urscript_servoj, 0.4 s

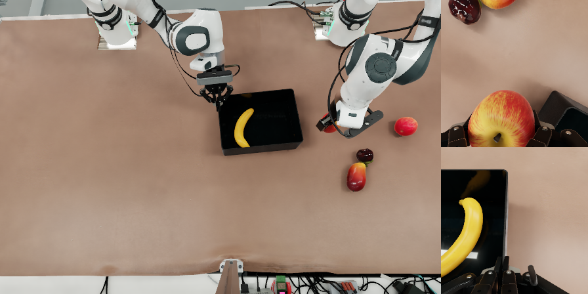R joints 17 33 40 -118 -91 137 116, 416 -22 91, 60 8 -80, 15 -99 0, 6. L joints -10 7 -7 -131 2 137 -53, 495 383 145, -3 1 -100, 59 -81 -2, 67. Camera 889 57 1028, -31 -6 -95, -5 100 -5
servoj([0.3004, 0.5730, 0.7011, -2.0646, -1.5842, 2.3966, 2.0288]) # right
rq_move(238) # right
servoj([-0.1705, 0.1282, -0.1201, -2.2898, 0.0281, 2.3929, -0.9335]) # left
rq_move(65) # left

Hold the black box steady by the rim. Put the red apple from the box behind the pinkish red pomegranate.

rq_move(255) # right
servoj([-0.0950, 0.0867, -0.0711, -2.3440, 0.0160, 2.4342, -0.7045]) # left
rq_move(179) # left
